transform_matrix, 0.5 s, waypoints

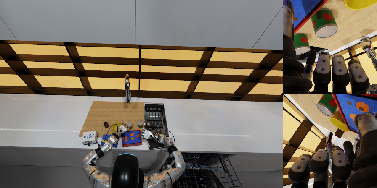R 330 -61 103, 37 49 -79, -6 -84 -55, 32, tips -7 -72 142, -6 -120 144, 3 -82 91, 19 -84 92, 32 -91 85. L 367 66 88, 26 -14 -96, 83 -48 30, 64, tips -9 63 141, -9 143 141, 6 89 85, 19 95 84, 32 100 78. Camera -66 -42 963, 71 -1 -71, 1 -100 3
right matrix: 0.927 -0.063 0.370 0.330 -0.252 -0.836 0.488 -0.061 0.278 -0.545 -0.791 0.103; gripper: 0.032; thumb: -0.007 -0.072 0.142; index: -0.006 -0.120 0.144; middle: 0.003 -0.082 0.091; ring: 0.019 -0.084 0.092; little: 0.032 -0.091 0.085
left matrix: 0.498 0.827 0.258 0.367 0.867 -0.477 -0.143 0.066 0.005 0.295 -0.955 0.088; gripper: 0.064; thumb: -0.009 0.063 0.141; index: -0.009 0.143 0.141; middle: 0.006 0.089 0.085; ring: 0.019 0.095 0.084; little: 0.032 0.100 0.078

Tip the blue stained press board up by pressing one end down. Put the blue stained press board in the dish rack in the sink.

right matrix: 0.935 0.022 0.355 0.322 -0.181 -0.830 0.527 -0.057 0.306 -0.557 -0.772 0.094; gripper: 0.030
left matrix: 0.501 0.828 0.254 0.363 0.866 -0.478 -0.148 0.067 -0.001 0.294 -0.956 0.077; gripper: 0.068
